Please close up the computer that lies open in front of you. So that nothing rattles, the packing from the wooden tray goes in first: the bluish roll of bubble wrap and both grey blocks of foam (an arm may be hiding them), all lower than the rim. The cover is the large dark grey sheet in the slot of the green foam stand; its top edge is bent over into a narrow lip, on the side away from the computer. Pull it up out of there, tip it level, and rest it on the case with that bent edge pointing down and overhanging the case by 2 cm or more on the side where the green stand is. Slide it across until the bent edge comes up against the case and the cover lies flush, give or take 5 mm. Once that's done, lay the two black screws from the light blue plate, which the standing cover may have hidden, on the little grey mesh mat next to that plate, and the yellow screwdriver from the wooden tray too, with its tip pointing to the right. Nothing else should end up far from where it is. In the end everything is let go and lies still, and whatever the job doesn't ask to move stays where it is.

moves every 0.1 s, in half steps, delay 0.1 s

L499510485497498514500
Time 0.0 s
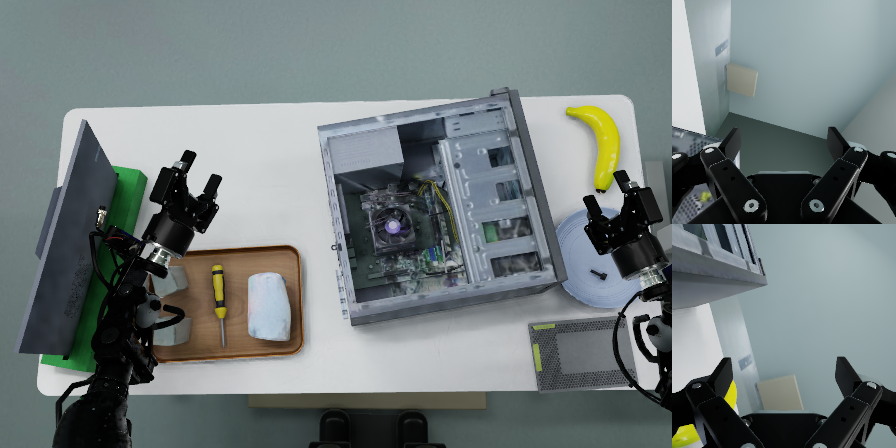C575 R606767338471509595526405516089e622725226 L438760346542500591473405513089e410730231

L496518474495498527500
L492524462494498534500
L489526459493498537500
L490526457492500540500
L485524456492500540500
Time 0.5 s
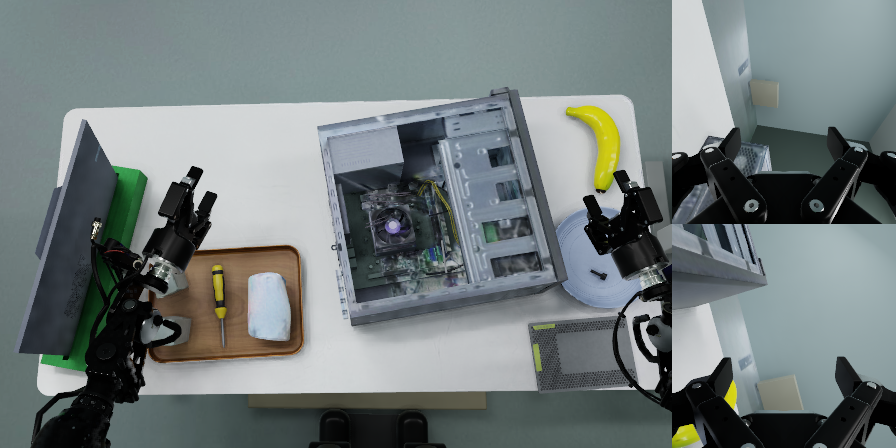C575 R606767338471509595526405516089e622725226 L437765338537517591502402518089e404724225

L484522457493500539500
L483524455493500539500
L481526456492502540494
L480524454491504538494
L477522455491504538494
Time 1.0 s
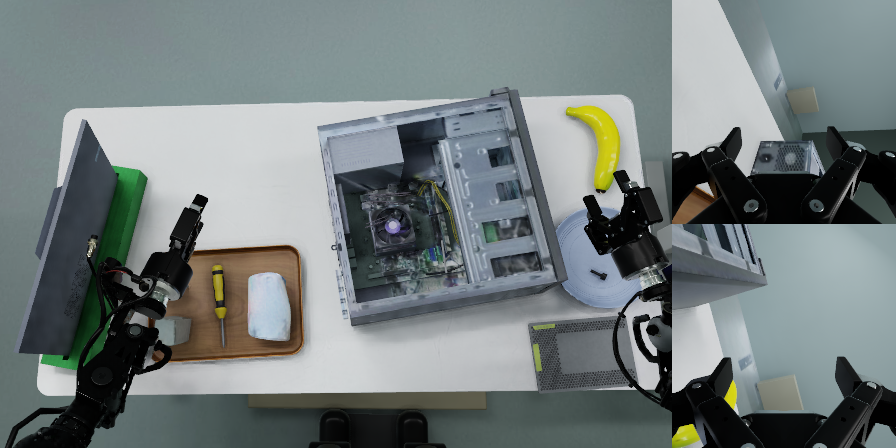C575 R606767338471509595526405516089e622725226 L434771328530534589533409524086e399717220

L475520458491504538500
L473520457491506538500
L473518457491506538500
L469518458491506538500
L471518458491508538500
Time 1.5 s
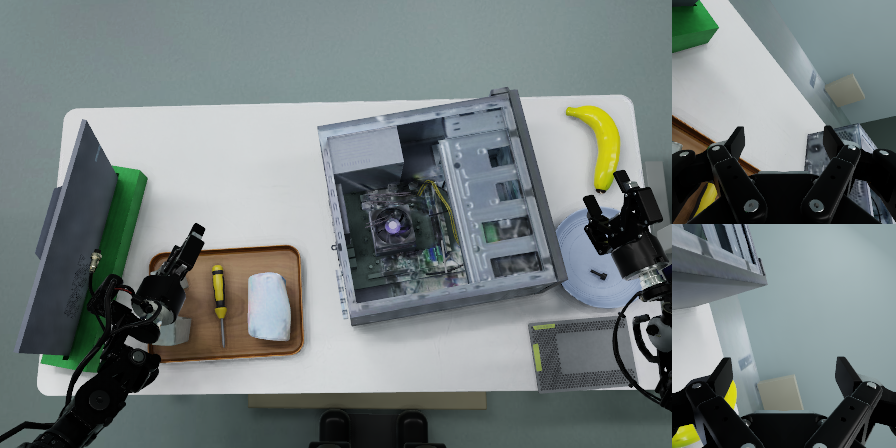C575 R606767338471509595526405516089e622725226 L427778316518552584565430529082e395709216

L467518459491508538494
L467518459490506536494
L468518461490506536495
L469518463490506536500
L481508479495504521500
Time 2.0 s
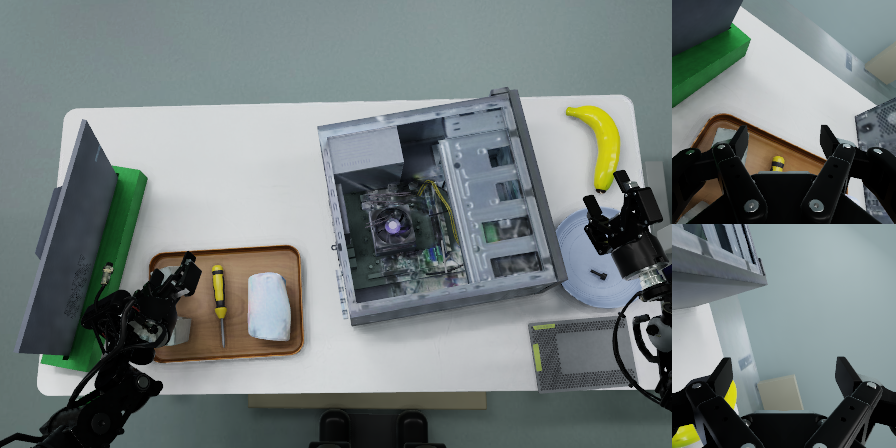C575 R606767338471509595526405516089e622725226 L419783305504563577586459529076e394704214

L485506482496504519500
L481510479494504524500
L483510477493502522500
L491504488498502511500
L492504490500502511500
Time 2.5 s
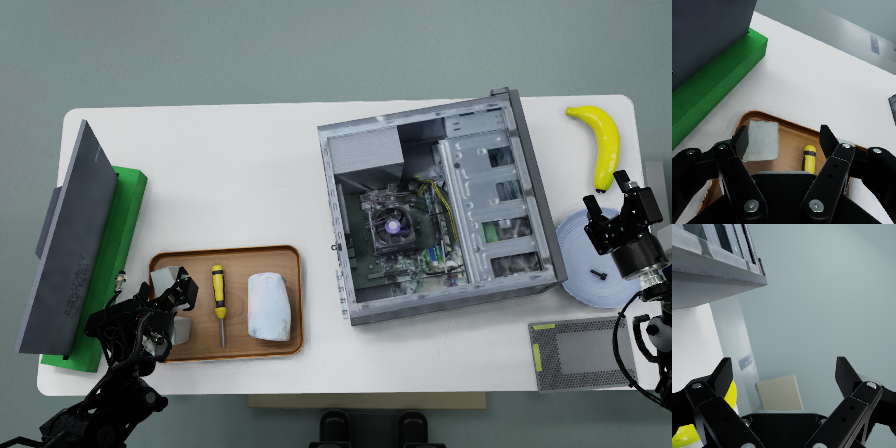C575 R606767338471509595526405516089e622725226 L416786301496567575592474528076e394702214

L489506489499502513500
L493508488496502512500
L494506489497502510500
L494506489497502510500
L494506489496500512500
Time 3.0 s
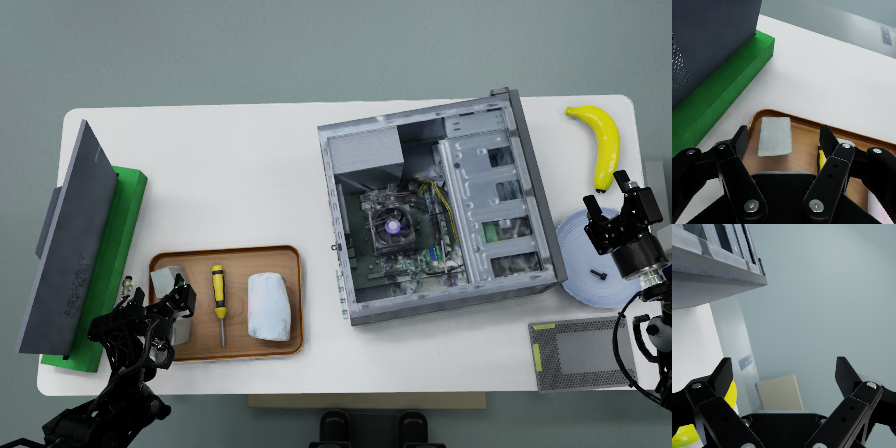C575 R606767338471509595526405516089e622725226 L413787298489567573595485528076e394702214

L497504493498500507500
L504502499
hold
hold
hold
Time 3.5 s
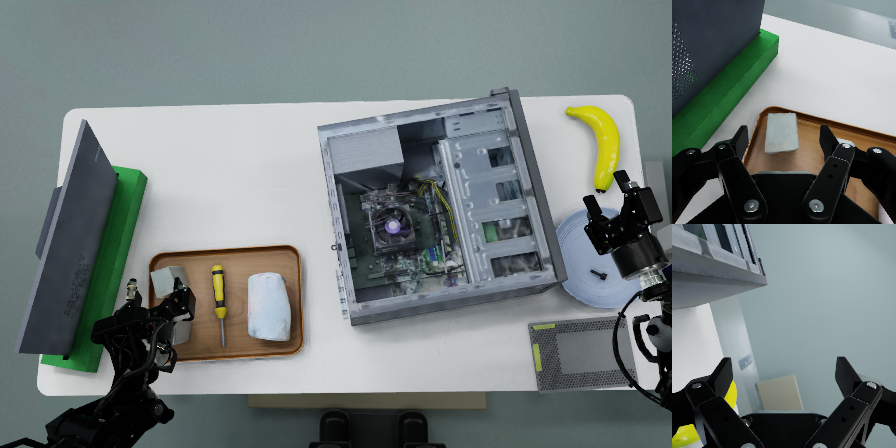C575 R606767338471509595526405516089e622725226 L413788297487567573595488528076e394704215

L498524511500504500500
L494548524500508500500
L495556521498506501500
L498550518
L502536512
L504528509
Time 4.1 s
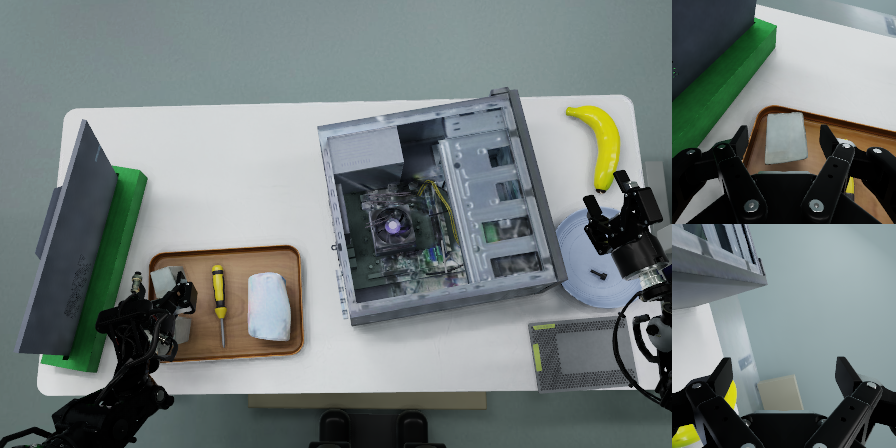C575 R606767338471509595526405516089e622725226 L411798302489567573596489524076e396710218

L501516504500500500460
L503506501500500500460
L500502500500500500460
L500500500500500500479
L500500500500500500486
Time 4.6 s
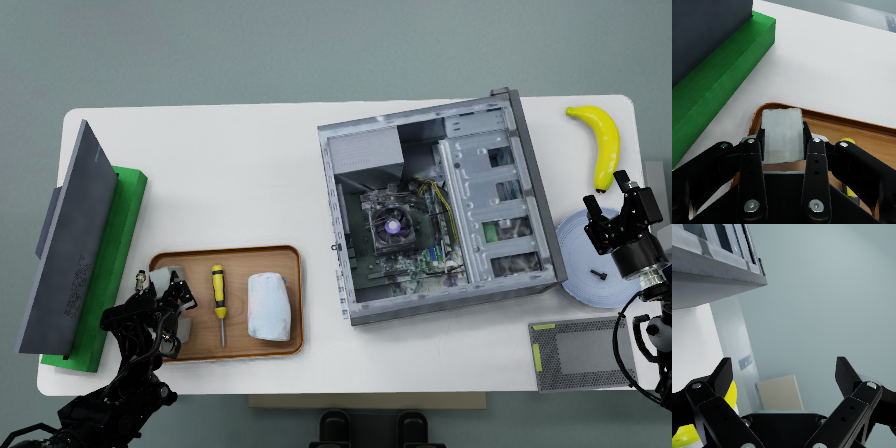C575 R606767338471509595526405516089e622725226 L412800303489567573596489524037e397711219

L500500500500500500487
L500500500500500500487
L500480500
L500460500
L497422503
L497396503
L494380507
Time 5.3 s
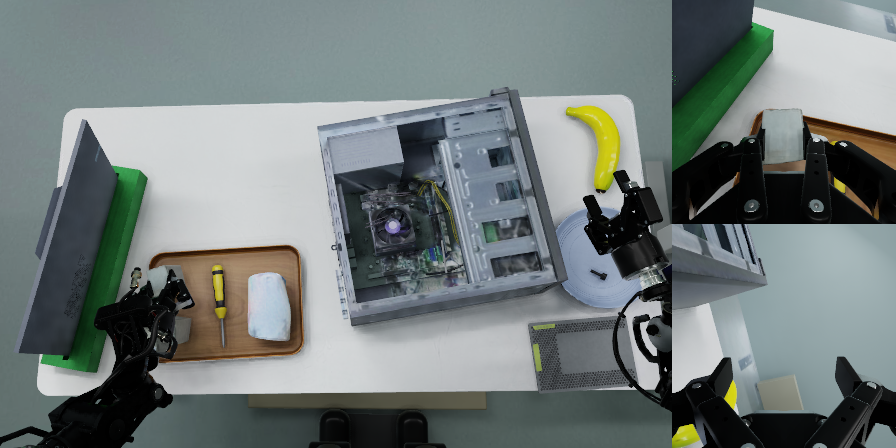C575 R606767338471509595526405516089e622725226 L413788302490568573596488524037e395704216

L493380505
L493424503
L493470503
L496498500
hold
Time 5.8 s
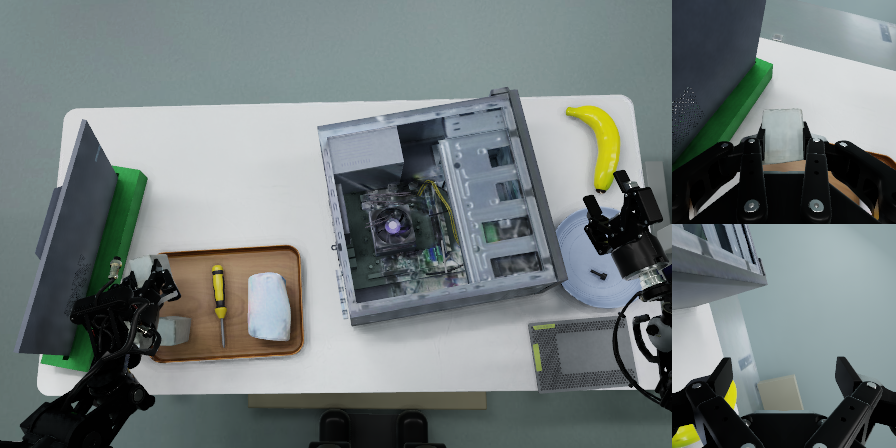C575 R606767338471509595526405516089e622725226 L412773303490567573596489524037e393694211

hold
L526490505499508498490
L553482510499514496490
L568476515503520497490
L569478512503522497490
L571480512504522499490
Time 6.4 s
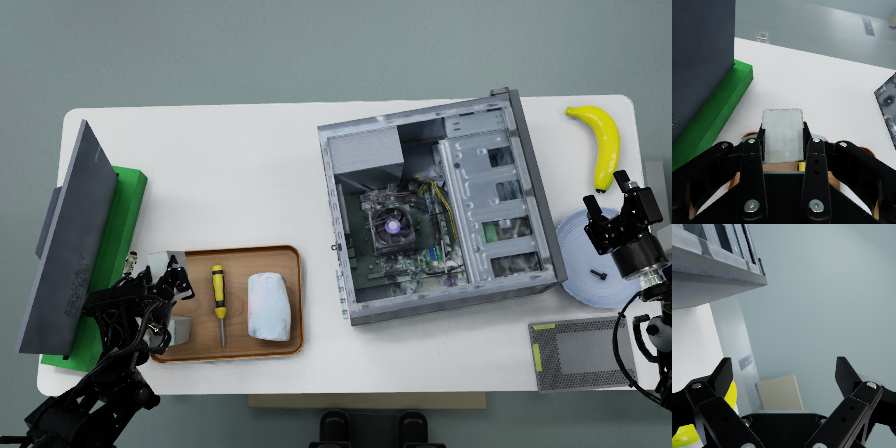C575 R606767338471509595526405516089e622725226 L423769304500567574598487512037e394694212

L571478513506524500490
L573480511506526500490
L571480512507528502490
L573482511507528502490
L573482511507528502490
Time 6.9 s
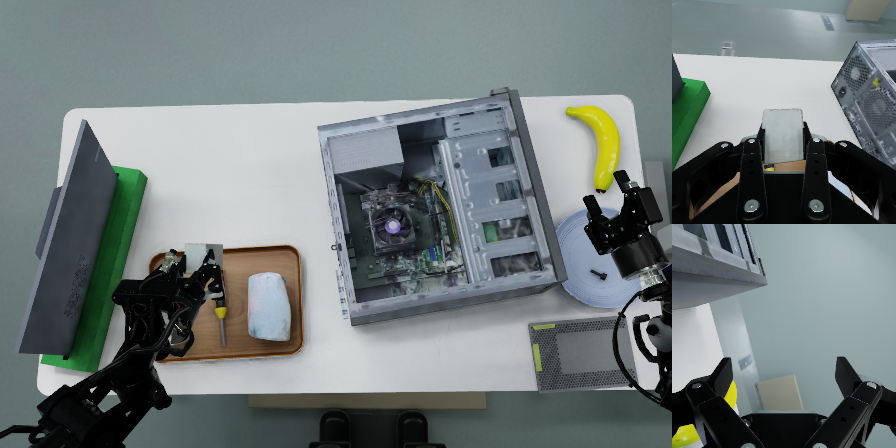C575 R606767338471509595526405516089e622725226 L440764307516563576599488489037e394696215

L573482511508530503490
L573482511510530505490
L571482512510530505490
L573484511510532505490
L573482511510532505490
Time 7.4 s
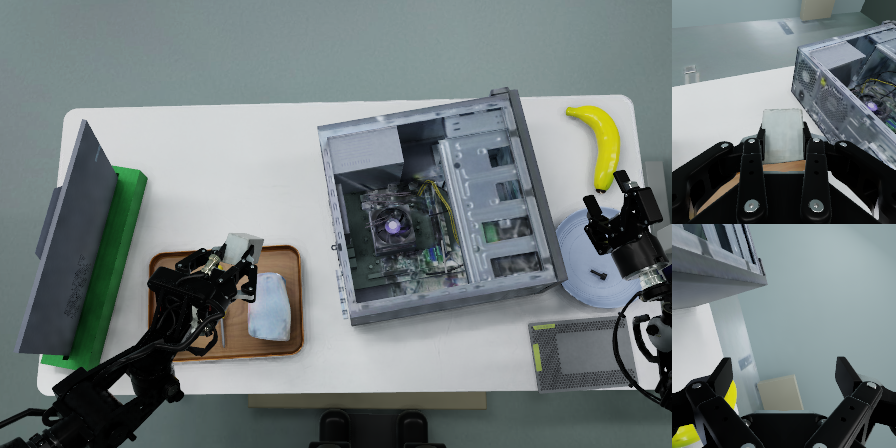C575 R606767338471509595526405516089e622725226 L458760309534558574592494462037e396698220

L573484511510532505490
L573484511510532505490
L572486509511532506490
L572486509511532506490
L572488509510532505490
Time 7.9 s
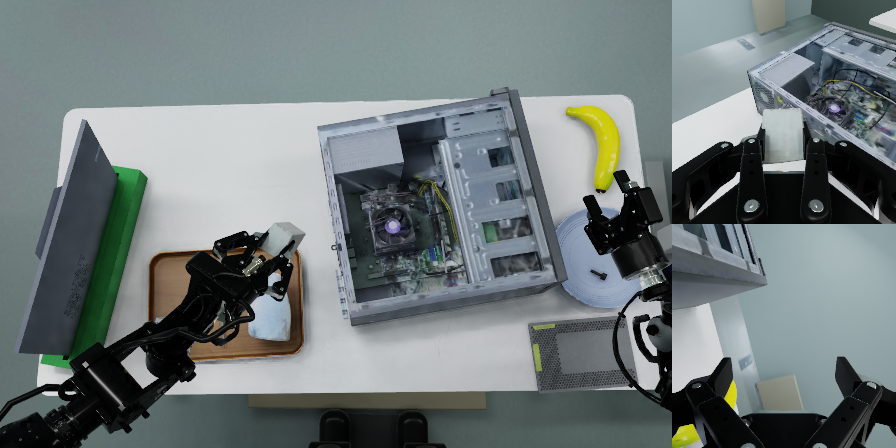C575 R606767338471509595526405516089e622725226 L476757311551554567578504437037e400701228

L573488511510530505490
L573490511510530505490
L574490510510528503490
L574494508509524501490
L576500508506518500490
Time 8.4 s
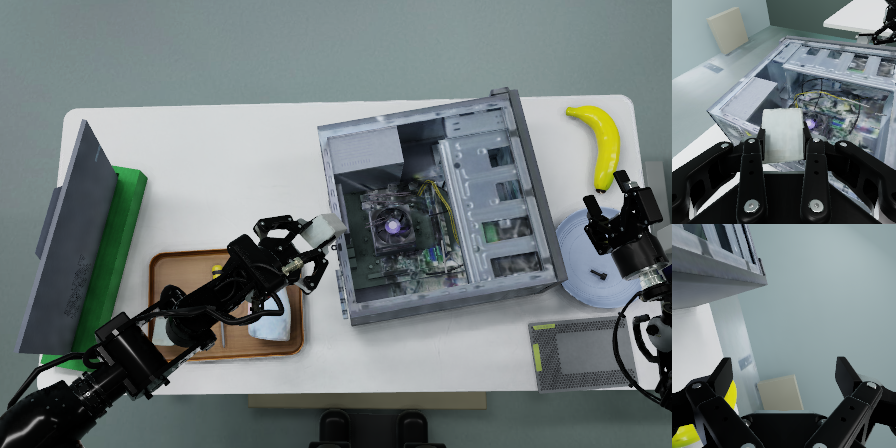C575 R606767338471509595526405516089e622725226 L493754314565550557560513421037e406704238

L576508509503512501490
L576516508504514505490
L573520506507520506490
L573522506510528505490
L572522509513532501490
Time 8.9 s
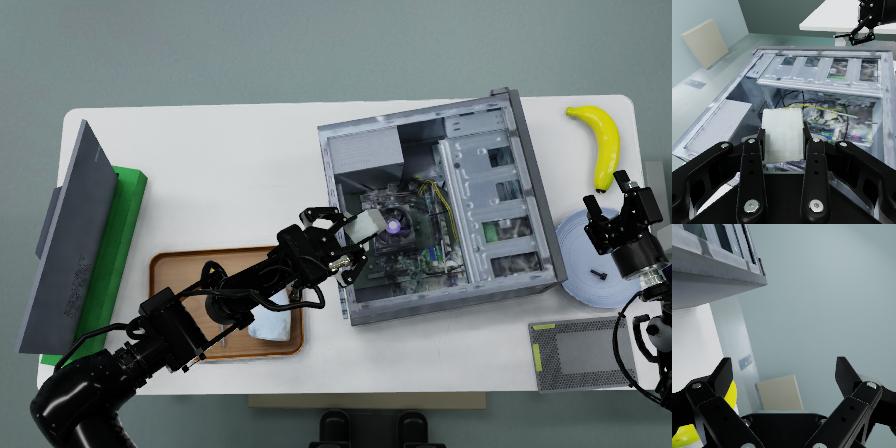C575 R606767338471509595526405516089e622725226 L511758316572550549546519413037e417708247

L570526510513532501490
L567528509511530502490
L565534507509526501490
L563540508507520502490
L560548505504512505490
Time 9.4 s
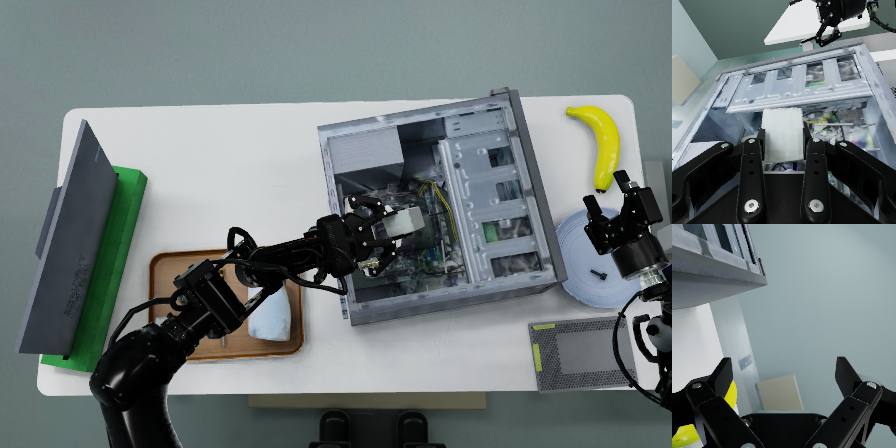C575 R606767338471509595526405516089e622725226 L526766319581547535524529407037e432714254

L556552502500506504490
L549558500498498505490
L545564500497490508490
L538566498492484507490
L531560497490482508490
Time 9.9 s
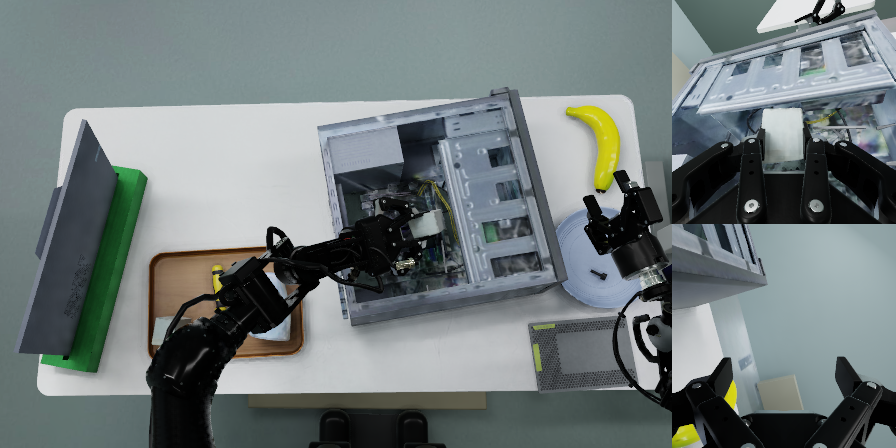C575 R606767338471509595526405516089e622725226 L536780321576552538527528408037e446721256

L519542495491488505490
L517532494493488505490
L511534500493486505490
L513530495495488504490
L510526498495488504490
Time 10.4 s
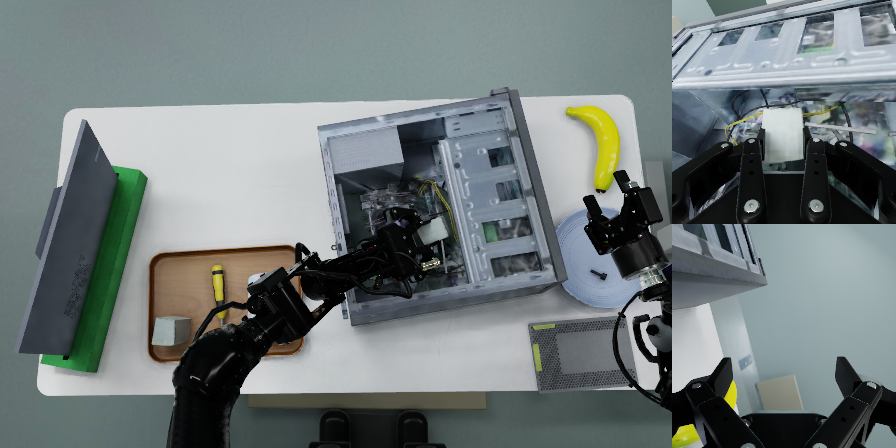C575 R606767338471509595526405516089e622725226 L539790321568558545538525411037e453725255

L509520496494492502490
L507510497
L504510499498496501490
L502512499498492501490
L504516499496492501490
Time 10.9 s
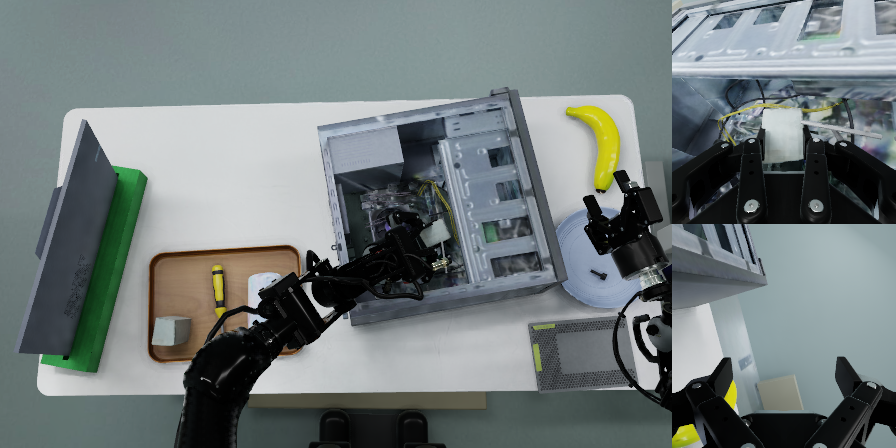C575 R606767338471509595526405516089e622725226 L540793321564561547543523413037e456727255

L507516497496492501490
L506512498497494503490
L505506496498498501519
L503500501500500500519
L501498502500500500515
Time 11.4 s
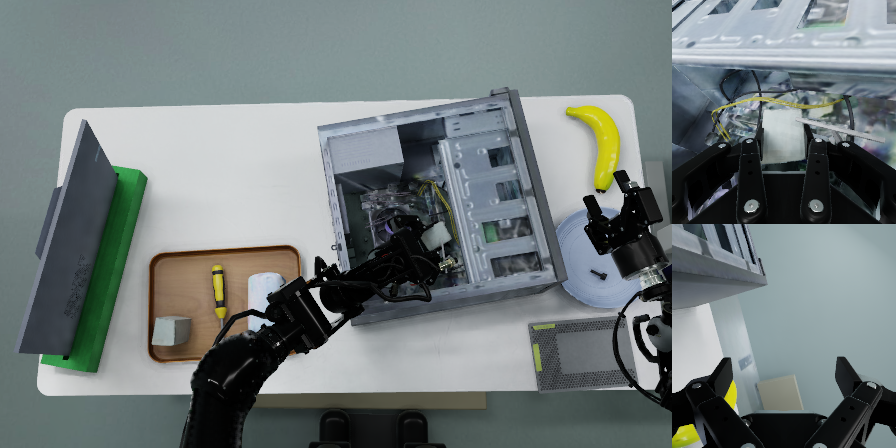C575 R606767338471509595526405516089e622725226 L541796321561563548545522414052e457728254

hold
hold
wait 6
L496484500
L489470500
L462442506499500498500
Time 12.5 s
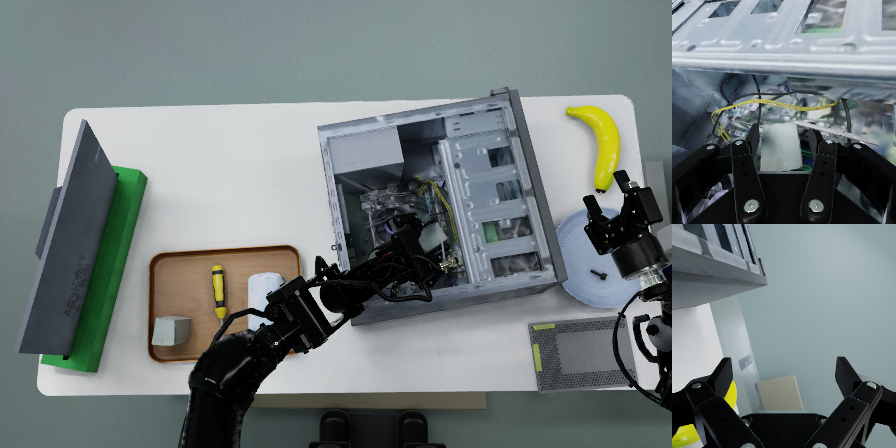C575 R606767338471509595526405516089e622725226 L541793320562563547545521413055e453725255

L438424506497500497500
L412420510496492495500
L401426504493488494500
L409446496493484492500
L423458495496482491500
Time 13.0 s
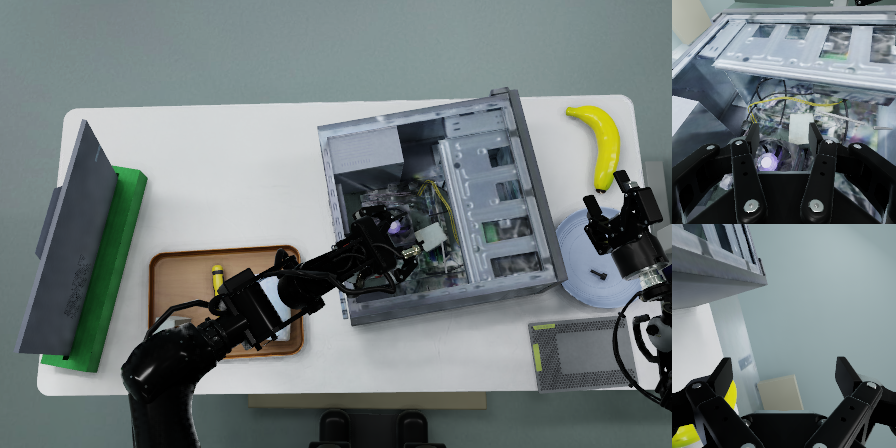C575 R606767338471509595526405516089e622725226 L523775319563562548551514415055e434717254

L433472481496478491506
L435474476496474489506
L436478467495470487507
L435482465494468485500
L438488460494468483506
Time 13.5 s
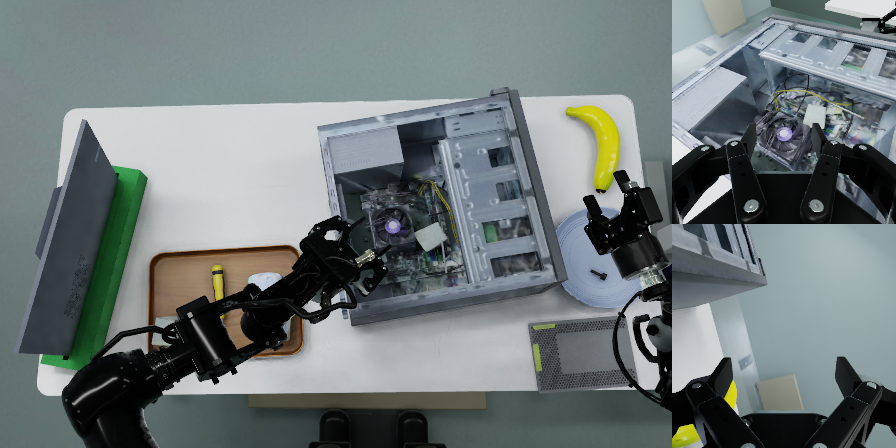C575 R606767338471509595526405516089e622725226 L508767313557557559570504429063e418716245

L436494462496468484505
L438502460494468485507
L437506458494468485505
L437512458494472485507
L438520460492476486505
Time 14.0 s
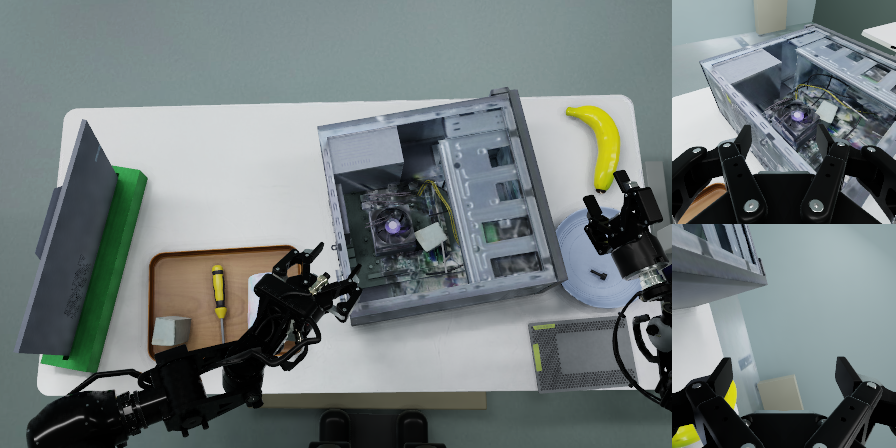C575 R606767338471509595526405516089e622725226 L494766303547551572586490451072e407719234

L435526465493476488507
L436528467496478489505
L440534465495480491506
L440538465493480492500
L440540467493480494505
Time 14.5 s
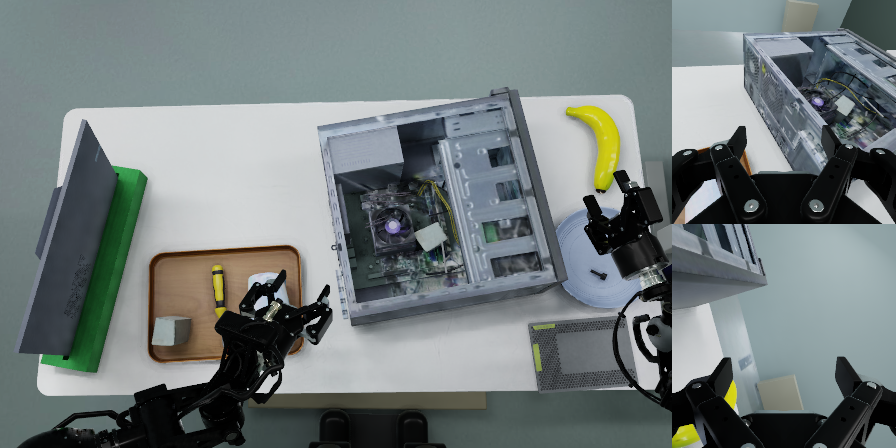C575 R606767338471509595526405516089e622725226 L479772295539550578592478468081e401721222

L440542467493480494500
L442542466493480494505e489512453
L444542466494478496500e491514454
L464532477495486498500
L469528480494488500500
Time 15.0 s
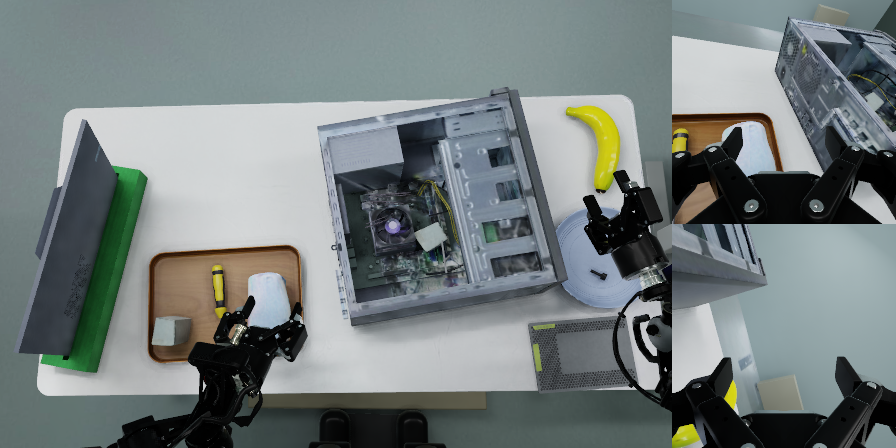C575 R606767338471509595526405516089e622725226 L467781288528552581595473484086e398722213

L467524481496484500500
L468526478495484498500
L484518485497492497500e500516472
L482516487498492501500e502518471
L481518484496490501500
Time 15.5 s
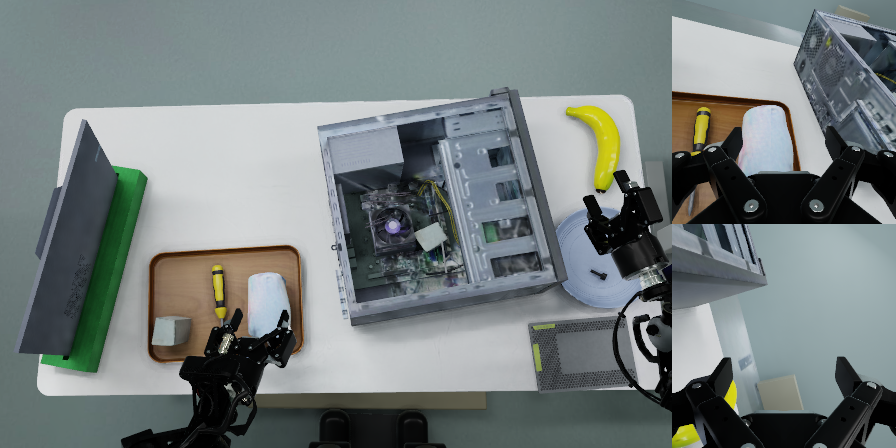C575 R606767338471509595526405516089e622725226 L461785285520553582596472494086e398725208

L484518487496490500500
L488512490497492499500
L487514488497492499500
L487514488496492501500
L489514487496494501500e511524457
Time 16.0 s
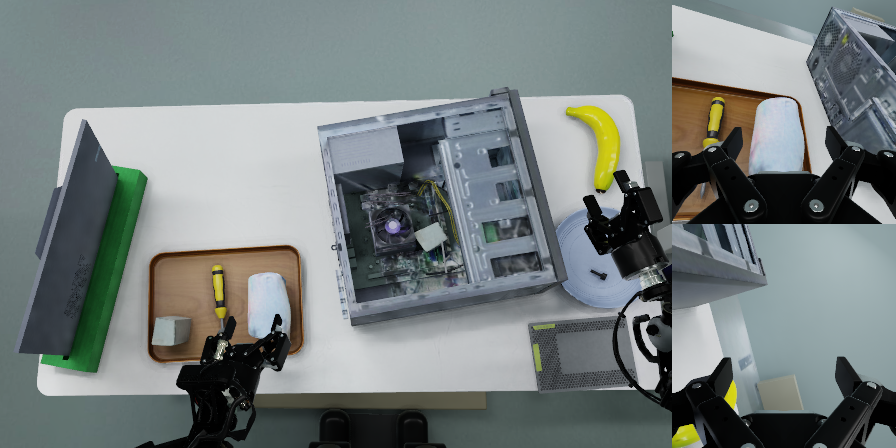C575 R606767338471509595526405516089e622725226 L457787284515554583596472501086e399729202

L490516485495492498500
L495510491
L499504496
hold
hold
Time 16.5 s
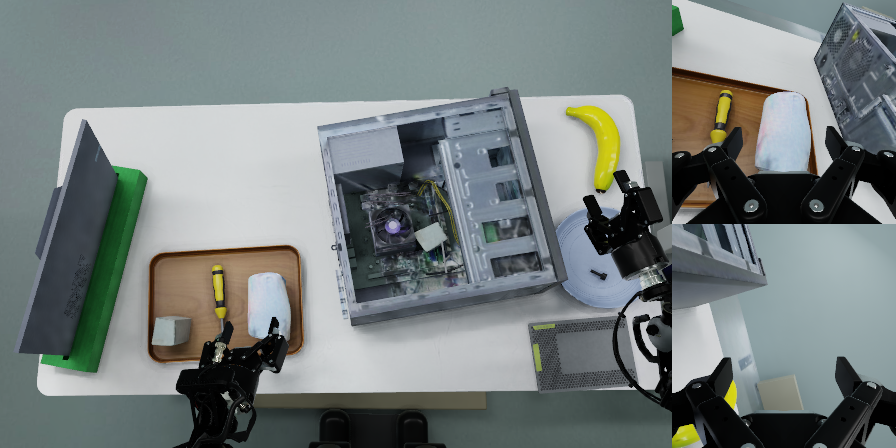C575 R606767338471509595526405516089e622725226 L456789282513556582596471505086e401733196

hold
hold
L506528500
L515552501
L519560499
L520552501e538548477
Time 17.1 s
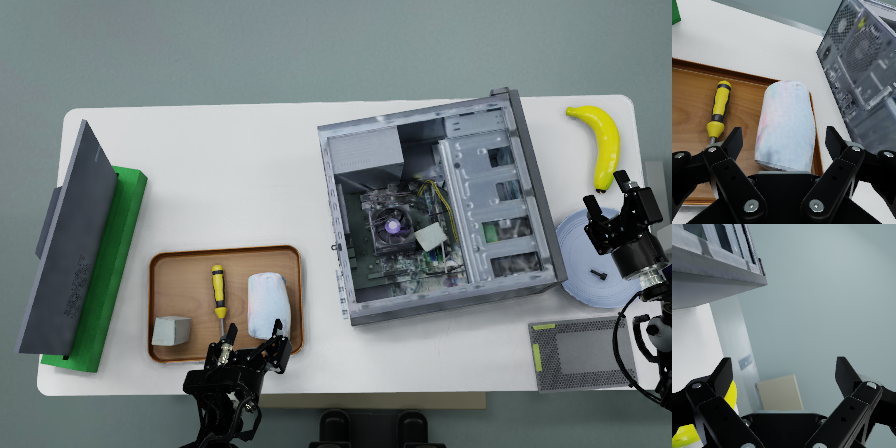C575 R606767338471509595526405516089e622725226 L458797282512556582596472505086e404737195

L515544501e538542471
L512544493
L509534496
L508524499
L505512502502500499460e517514487
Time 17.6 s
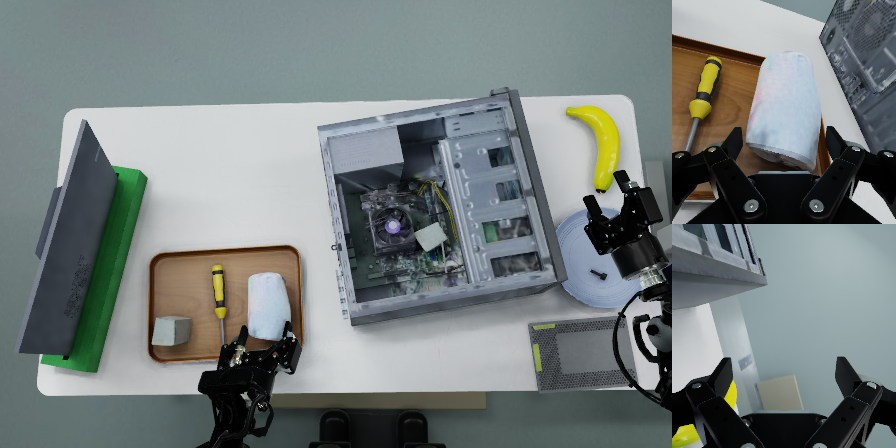C575 R606767338471509595526405516089e622725226 L461806282512556582596472505086e410744192

L503504501502500499460e512510487
L501504497500498500472
L501504497498500501486
L499504498498500501486
L499502498498500501486
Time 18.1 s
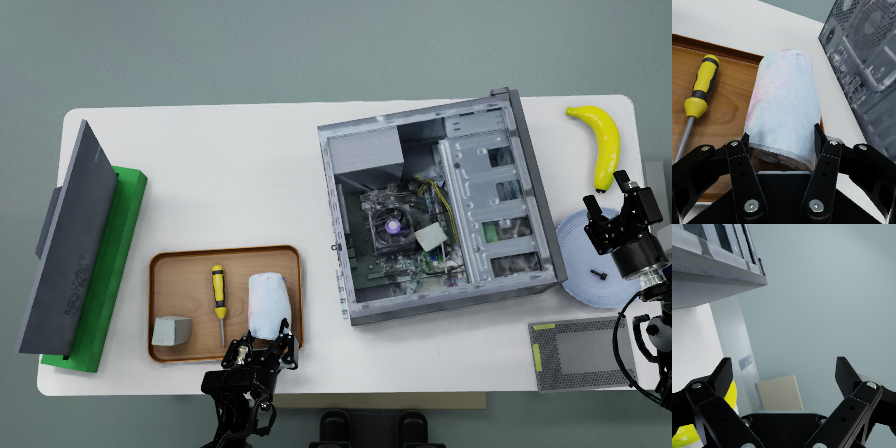C575 R606767338471509595526405516089e622725226 L461806282512555583596471505061e412745191

L499490498
L499478498
L502464506494494485490
L505460513487490473490e499496485
L508452521484488470490e502500489
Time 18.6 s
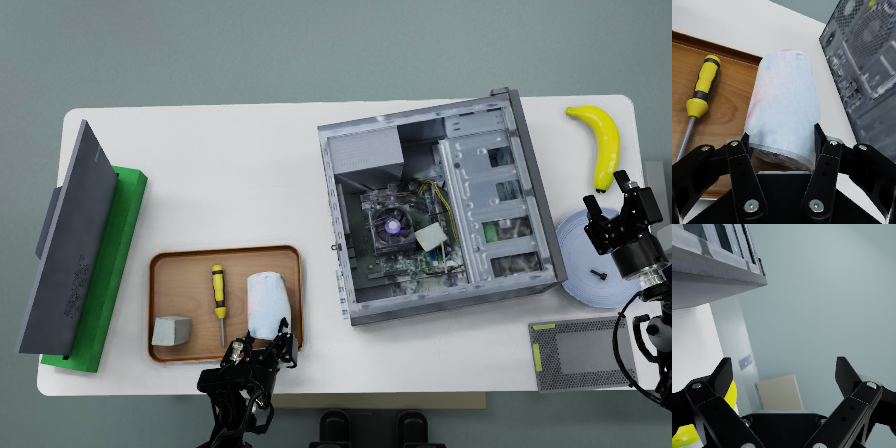C575 R606767338471509595526405516089e622725226 L461800283514559580592463510061e411744191

L512454519483486468490
L513448523483486468490
L514446525482486470490
L515440528483486472490
L518440530483486472490
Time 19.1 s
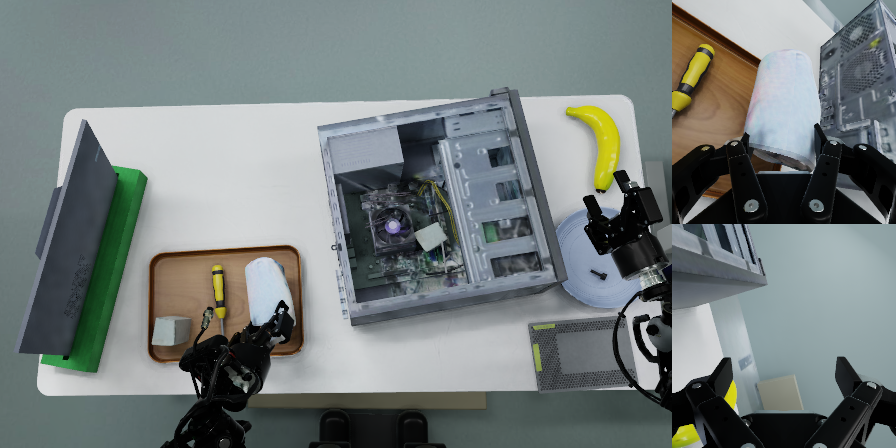C575 R606767338471509595526405516089e622725226 L468791286526567569573440531061e409741196

L481452533493490494490e451410596
L484464530508498503490
L500492504
hold
hold
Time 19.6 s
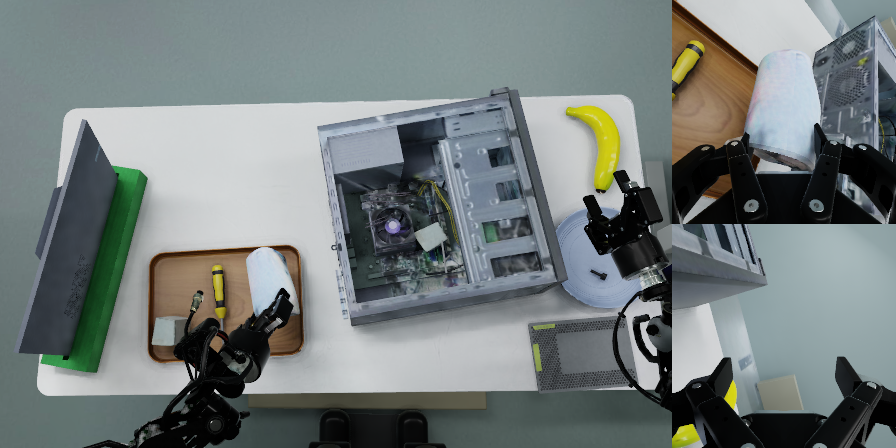C575 R606767338471509595526405516089e622725226 L465785290525568569570439536061e401728212

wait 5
L509478507491494488490
L518458513483488479490
L523436526486486475490
L525430527486484475490
L529430525486484473490e503444552
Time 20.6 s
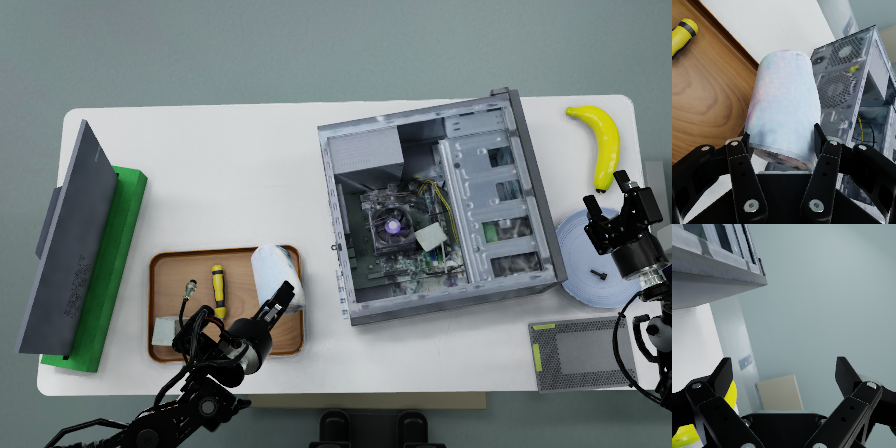C575 R606767338471509595526405516089e622725226 L470776292531573561553434552061e400721220

L532428527486484475490
L532430528486482475490
L539434524486480473490
L543436522486478473490
L546438521484478476490e524472546
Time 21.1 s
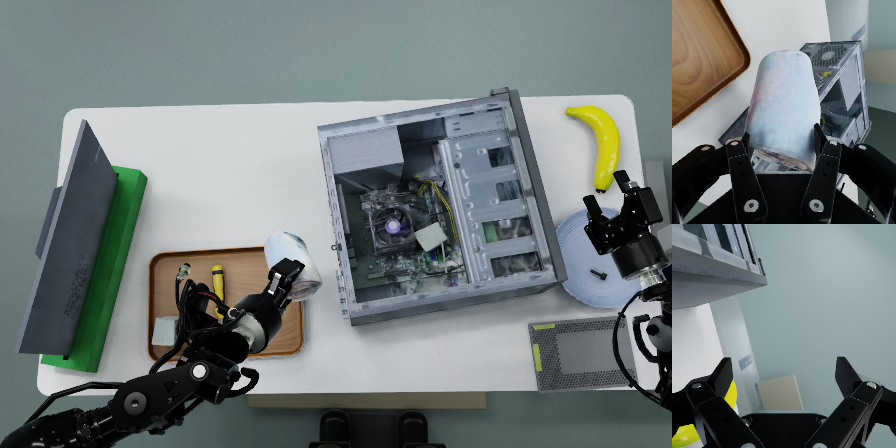C575 R606767338471509595526405516089e622725226 L478761296537574556526434570061e403709231

L549442522484480476490e527370554
L534462515495486487490
L525450527496476489490e540350536
L539440534494472483490e557378536
L559440531490472480490e566410537
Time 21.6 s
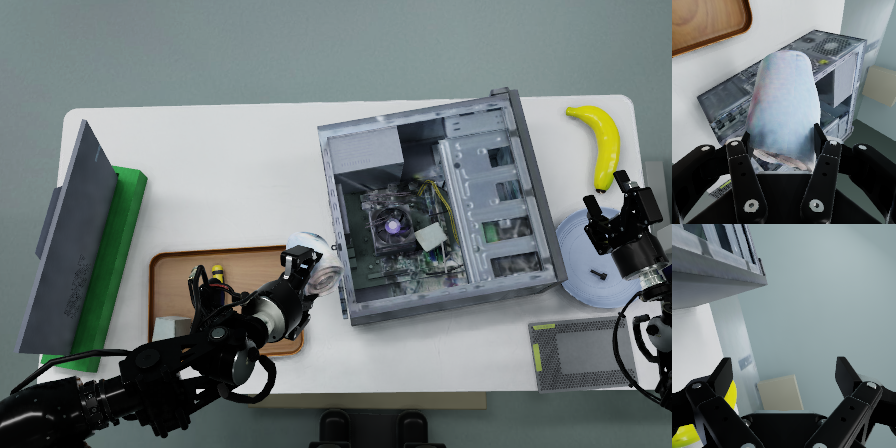C575 R606767338471509595526405516089e622725226 L488754298540575552501443582060e411690241

L567456524488474481490
L570472516487476482490
L571490512484478480490
L571496512484478480490
L571510507480476482490e562500534
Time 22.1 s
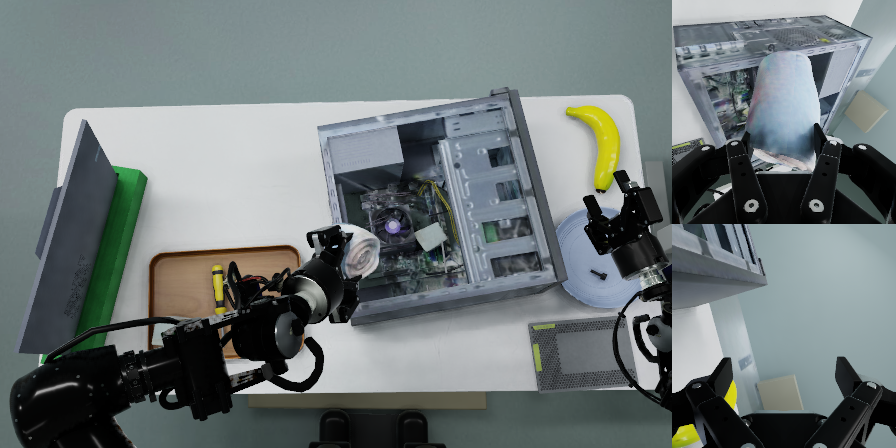C575 R606767338471509595526405516089e622725226 L504748303541575552471457586060e425680250

L571520507480474482490e569500534
L563530508482474486490
L553542503479474489490
L540552500478472487490
L530556501478472487490e548510514
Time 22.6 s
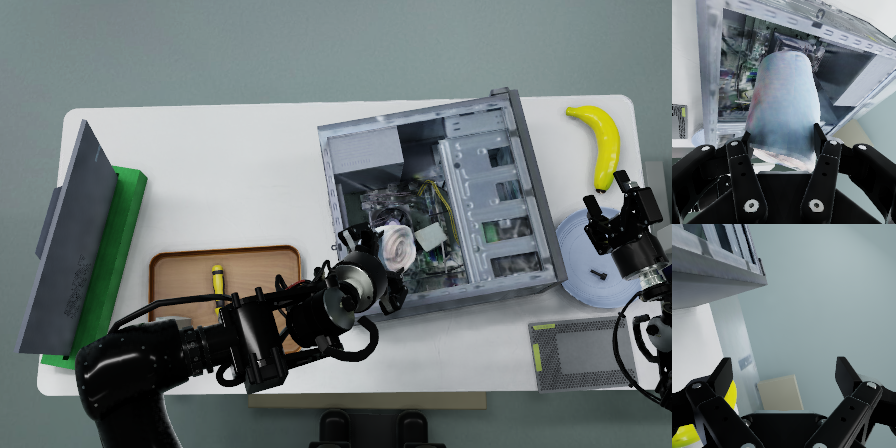C575 R606767338471509595526405516089e622725226 L517756304538579548445478581060e439683256

L523558500475474486490e545504511
L522548507480474486490
L519550506478472487490
L516556502477472485490
L518554502477472485490e524536508
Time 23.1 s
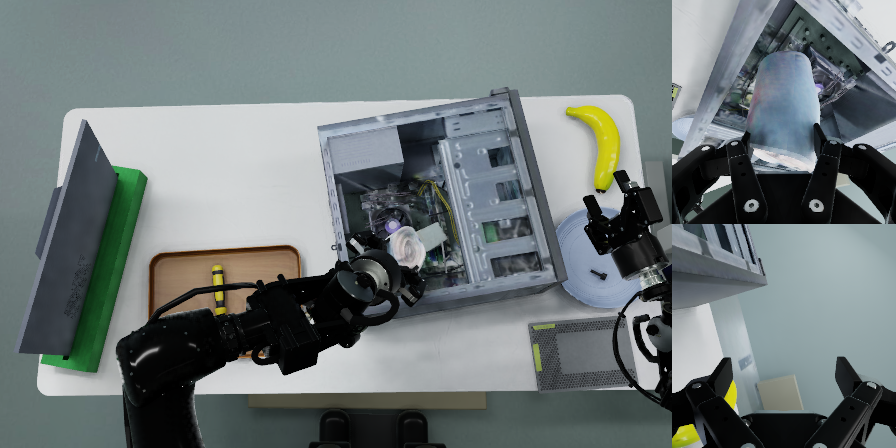C575 R606767338471509595526405516089e622725226 L521770305538583540425502566060e447689259

L515556501475472486490e524540508
L519556504477472485490
L518556502477472485490
L513536499486484492490
L509530501489488494490
